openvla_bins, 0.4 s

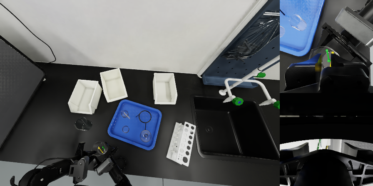R -241 344 624, -67 -65 35, -74 60 -32, 81. L -239 317 526, 49 19 85, -4 98 -20, 15. Camera 776, 1 -45 -89

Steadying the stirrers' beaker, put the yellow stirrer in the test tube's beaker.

128 128 128 128 128 128 216 128 128 128 128 128 128 44
